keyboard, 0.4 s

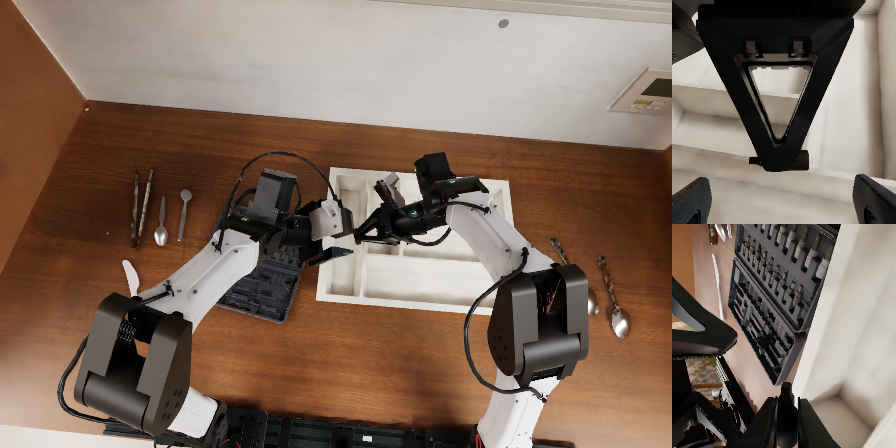R 62 714 311, -82 57 -6, 56 82 14, 11. L 28 698 303, 81 56 17, 13 10 -99, 68. Camera 845, 2 90 43, 100 -2 0

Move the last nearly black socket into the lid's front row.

R> f1 x6
